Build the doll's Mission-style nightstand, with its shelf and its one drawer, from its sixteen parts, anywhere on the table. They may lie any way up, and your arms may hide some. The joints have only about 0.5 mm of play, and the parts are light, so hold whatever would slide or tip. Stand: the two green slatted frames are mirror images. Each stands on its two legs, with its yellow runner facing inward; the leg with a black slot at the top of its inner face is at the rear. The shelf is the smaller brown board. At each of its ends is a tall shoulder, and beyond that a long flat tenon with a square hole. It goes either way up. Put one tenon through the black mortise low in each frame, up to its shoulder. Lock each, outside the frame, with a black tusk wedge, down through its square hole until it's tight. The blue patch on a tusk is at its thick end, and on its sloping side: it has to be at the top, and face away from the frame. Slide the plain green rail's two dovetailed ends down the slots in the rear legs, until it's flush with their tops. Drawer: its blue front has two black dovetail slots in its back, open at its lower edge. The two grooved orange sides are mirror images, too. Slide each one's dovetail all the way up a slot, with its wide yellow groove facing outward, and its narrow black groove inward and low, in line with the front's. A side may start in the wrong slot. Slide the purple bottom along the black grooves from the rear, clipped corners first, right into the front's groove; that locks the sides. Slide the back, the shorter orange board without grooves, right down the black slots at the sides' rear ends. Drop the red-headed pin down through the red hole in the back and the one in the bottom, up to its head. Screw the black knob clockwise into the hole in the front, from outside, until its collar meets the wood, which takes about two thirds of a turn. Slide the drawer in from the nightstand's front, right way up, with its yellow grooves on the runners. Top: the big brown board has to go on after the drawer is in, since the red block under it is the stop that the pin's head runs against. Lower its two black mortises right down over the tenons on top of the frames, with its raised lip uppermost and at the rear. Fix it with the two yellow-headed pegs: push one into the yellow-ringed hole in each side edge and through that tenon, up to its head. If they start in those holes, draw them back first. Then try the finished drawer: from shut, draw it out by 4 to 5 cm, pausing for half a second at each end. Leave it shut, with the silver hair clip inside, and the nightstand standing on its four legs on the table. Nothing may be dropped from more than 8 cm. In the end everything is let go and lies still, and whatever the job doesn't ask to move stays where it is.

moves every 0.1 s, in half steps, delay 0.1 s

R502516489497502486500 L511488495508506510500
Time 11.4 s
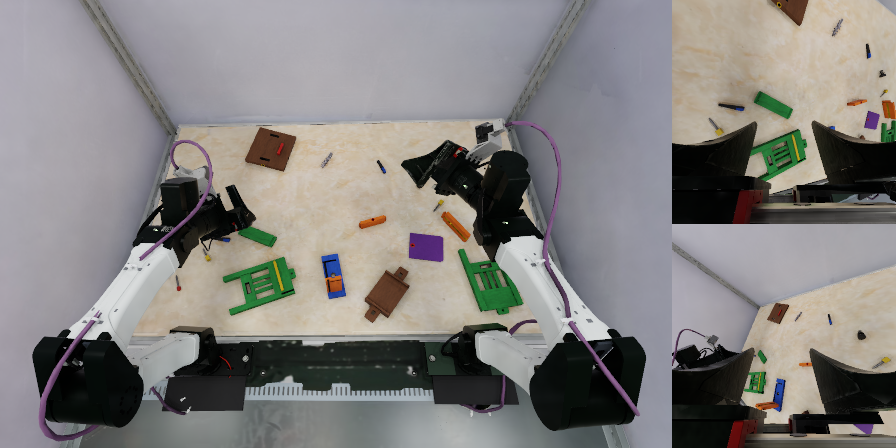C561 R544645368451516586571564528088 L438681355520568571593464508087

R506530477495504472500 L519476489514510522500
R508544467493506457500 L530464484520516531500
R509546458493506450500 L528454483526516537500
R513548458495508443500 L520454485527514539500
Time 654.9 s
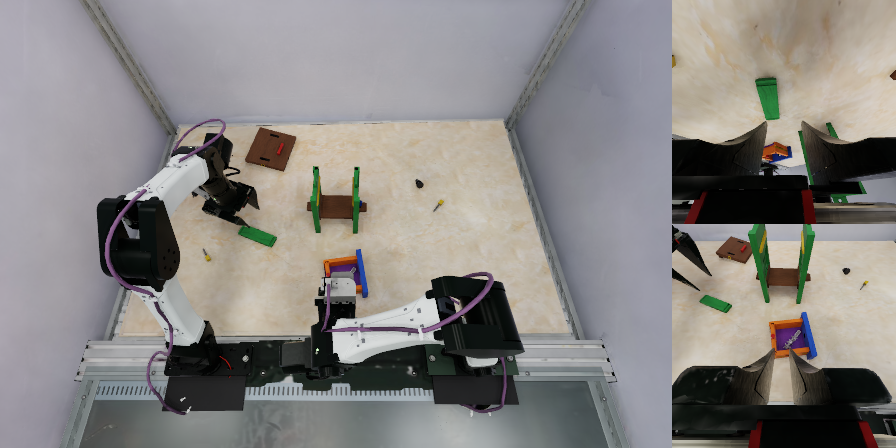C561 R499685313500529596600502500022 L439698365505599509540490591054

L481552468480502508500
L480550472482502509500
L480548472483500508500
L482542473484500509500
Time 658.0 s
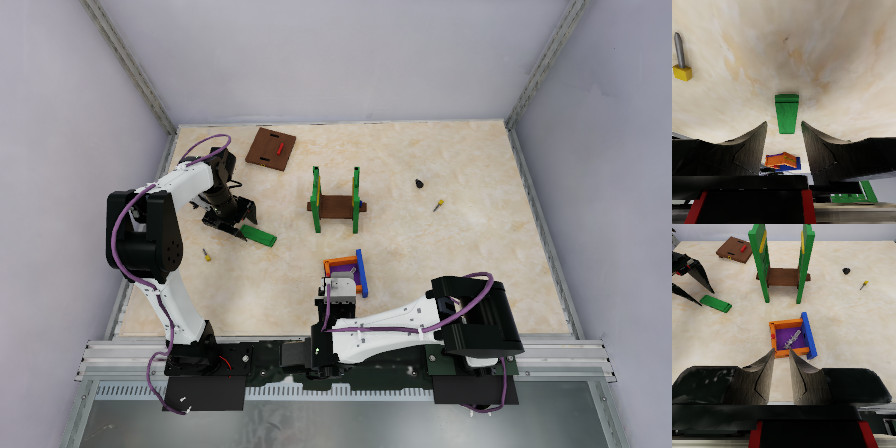C561 R499685313500529596600502500022 L436708360500600499541501591054

L500530507
L501532506
L501532506
L501528506
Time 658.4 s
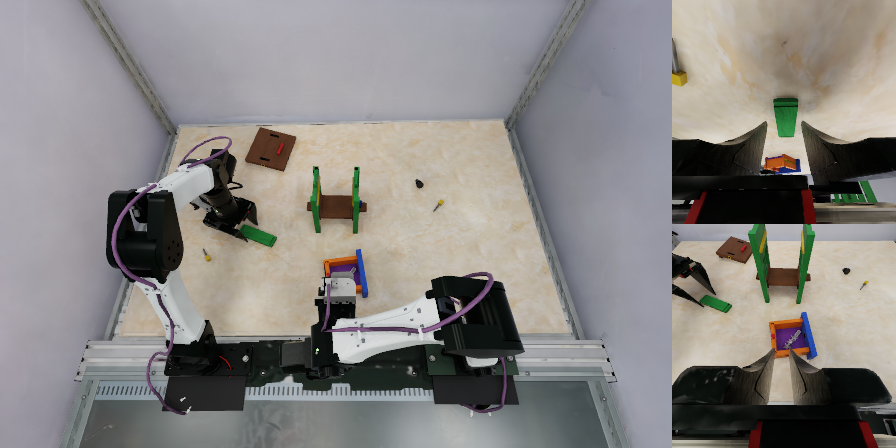C561 R499685313500529596600502500022 L436710360500600500541500591054

L501522506
L502518504
L501516503
L502516501
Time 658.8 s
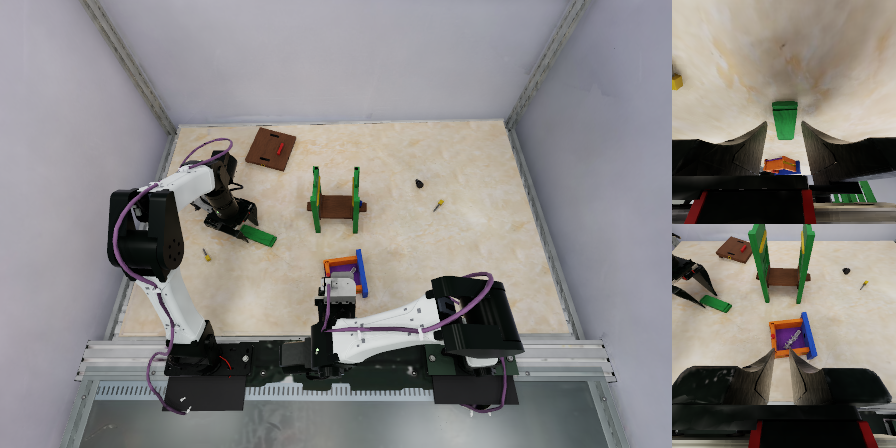C561 R499685313500529596600502500022 L436711361500600500541500591054

L502514501
L502508501
hold
hold
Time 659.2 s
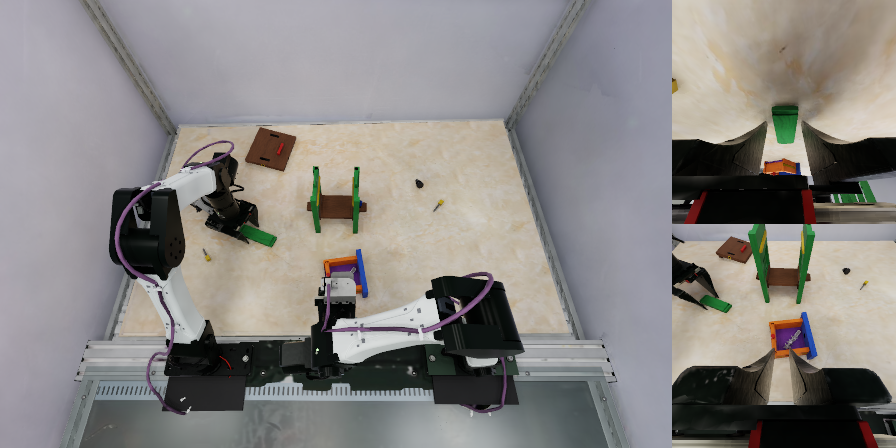C561 R499685313500529596600502500022 L436713361500600500541500591054

hold
hold
L500498500500500500468
L500498500500500500468
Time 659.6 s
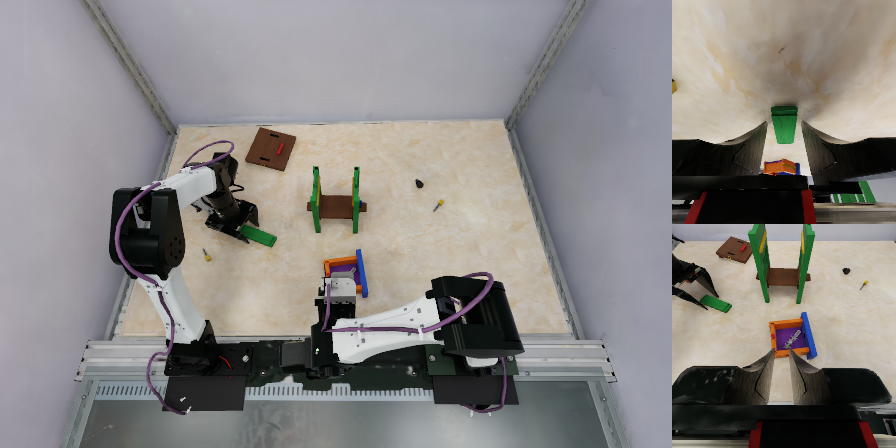C561 R499685313500529596600502500022 L436713361500600500541500591046

L500498500500500500477
L500498500500500500490
L500498500500500500490
L500498500500500500490
L500482500
L501464498
L502446501
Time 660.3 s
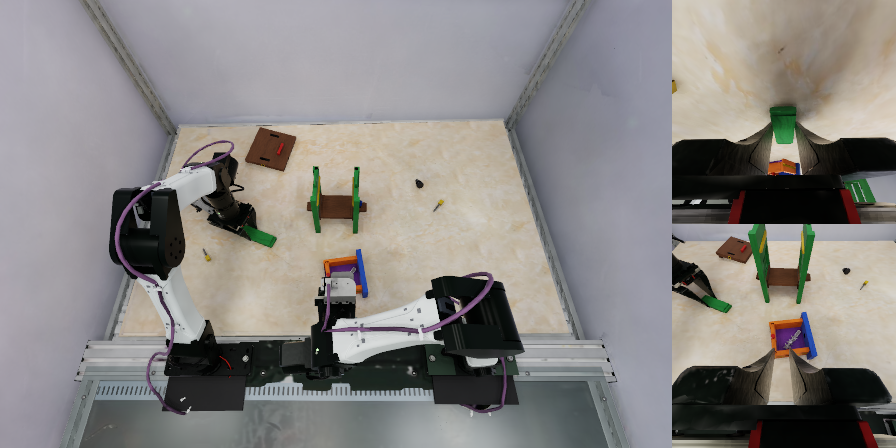C561 R499685313500529596600502500022 L436713361500600500541500591033

L502430501
L502432508
L502442508506500499490
L502456504
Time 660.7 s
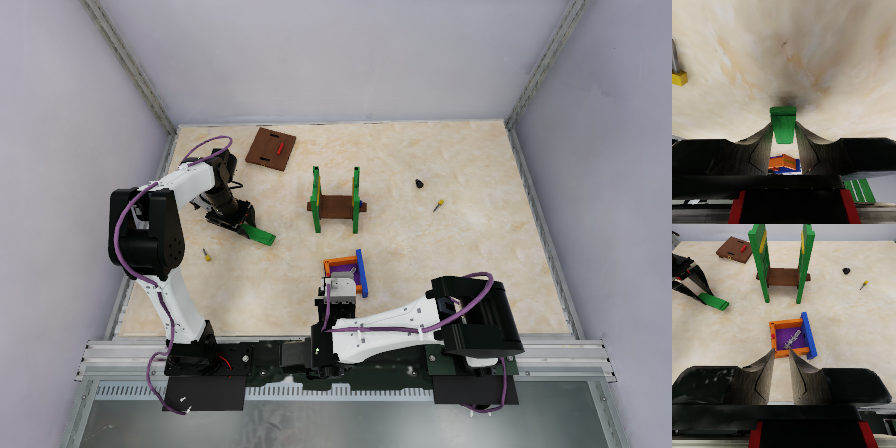C561 R499685313500529596600502500022 L436709360500600498541502591033

L502466504
L503468507506500499490
L502468508508500498490
L503470509508500498490
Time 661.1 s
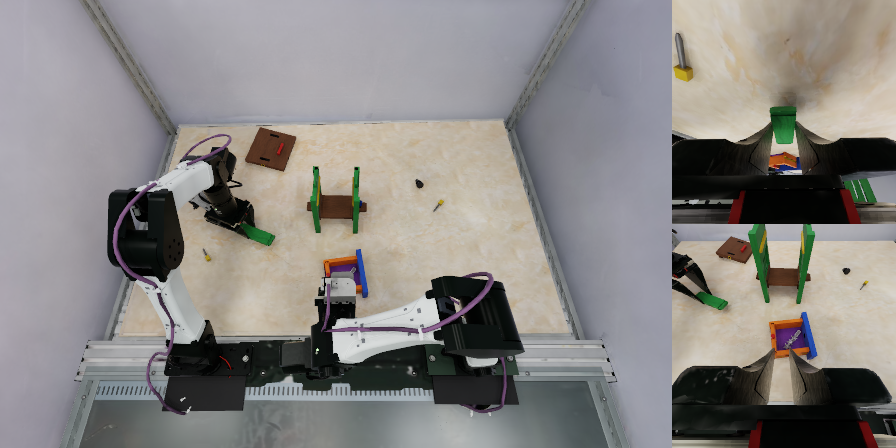C561 R499685313500529596600502500022 L436707360500600497541503591033

L503476507506500499490
L502486504
L502500501
L499506497
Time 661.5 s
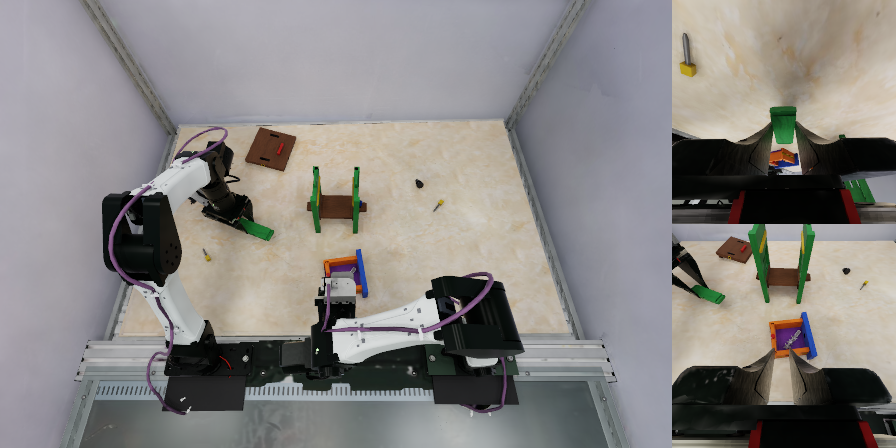C561 R499685313500529596600502500022 L436703361500600501541499591033

L501506498
L501506498
L501506498
L501506498
L501508498
L501506498
L498506499
L498506499
R497478493497496501500 L508484491506502494490
R493454486494492501500 L517462482512504489490
R485440490489486505500 L530450470525508481490
R479426496486482510500 L538438461535510473490
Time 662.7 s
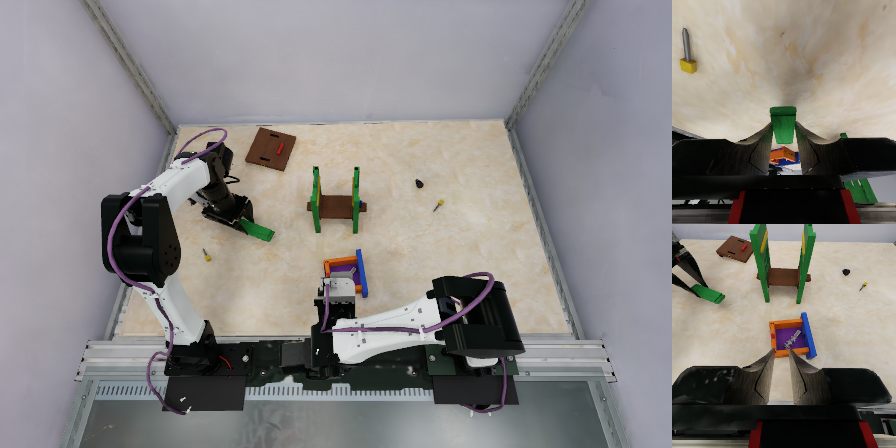C561 R499684312499530595600501501022 L437702360502600501541498591033

R476430508482476512500 L546442461543510468490
R473444515481474511500 L551450467547512466490
R467462524477466509500 L554464474548512465490
R456468530476462508500 L556468475548512465490
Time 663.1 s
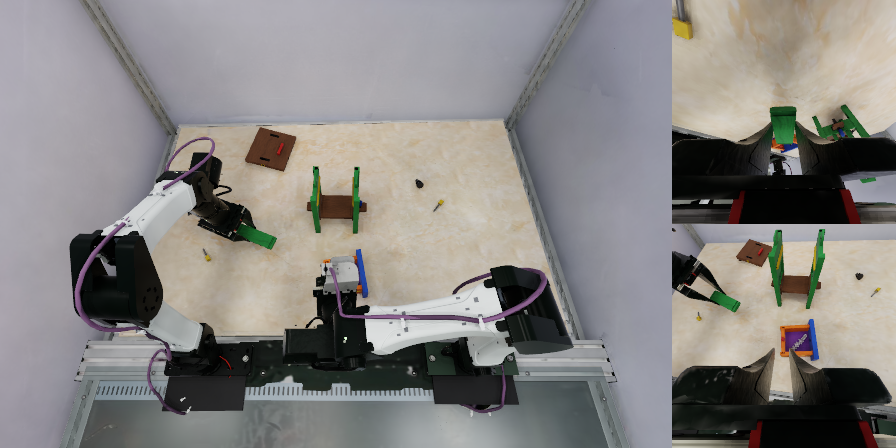C561 R496673313487536592599508510022 L442694350515597516542478588033

R444468533475454512500 L558468479551512464490
R437464533474450517500 L561464481552514462490
R433466532473446518500 L561464481553514461490
R431468531475444519500 L563464482553514461490
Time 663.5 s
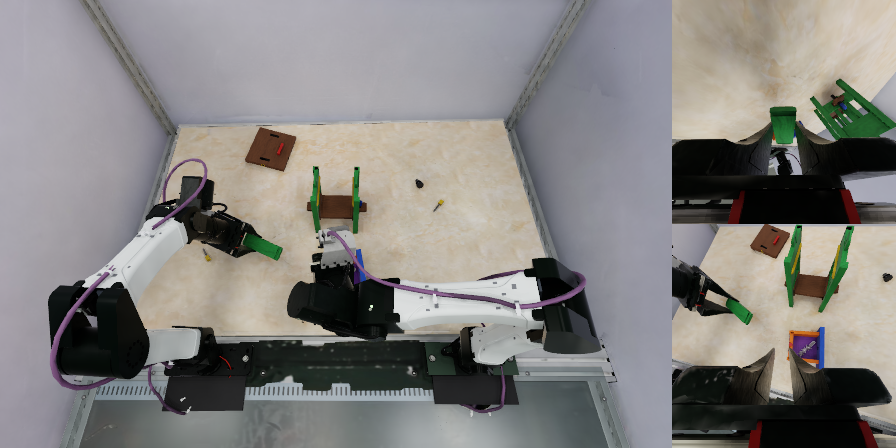C561 R492669320473547584596514523022 L448692343530589533541456580033

R428470529476442522500 L562464479551512460490
R423464525475440527500 L563460477552512458490
R417458526477440530500 L561460481551512460490
R412452528478440533500 L558458481551512460490
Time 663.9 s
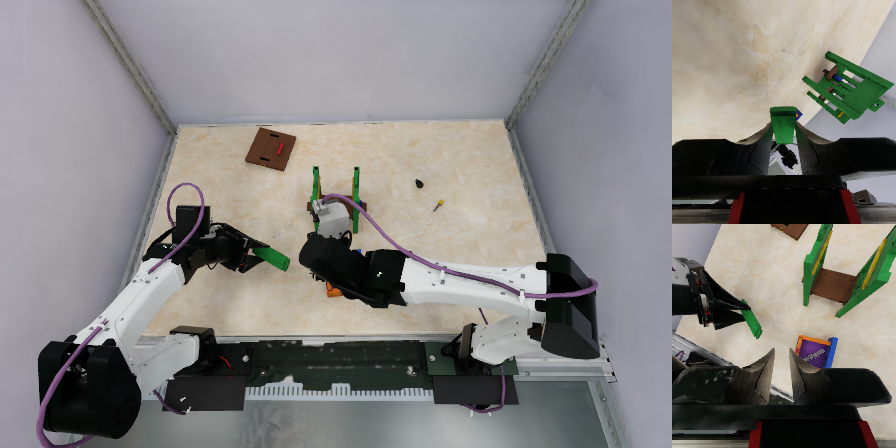C561 R487669328454558567589524539022 L455690335547573550535433565033

R408464525478440533500 L553460485546510464490
R411478522477440530500 L547460488541508467490
R416490514480446530500 L534462499531506475490
R423490506486452529500 L524466507522504481490
